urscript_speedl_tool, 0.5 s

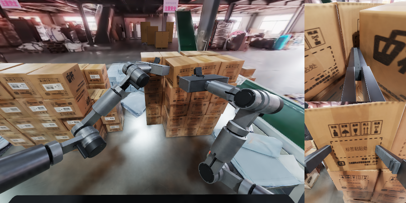R 172 206 505, -19 20 96, 98 0 19, 76. L 73 207 649, 53 24 81, 83 0 -55, 0. Base. Head 0 36. Camera 754, 0 58 81, 100 0 0

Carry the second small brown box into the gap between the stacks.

speedl(in_tool([0.013, -0.014, -0.007, -0.01, -0.01, 0.00]), a=5) # right
rq_move(43) # right
speedl(in_tool([0.004, -0.008, -0.019, 0.03, -0.01, -0.01]), a=5) # left
rq_move(255) # left
set_base([0.000, 0.000, 0.000])
set_head([0.00, 0.00])
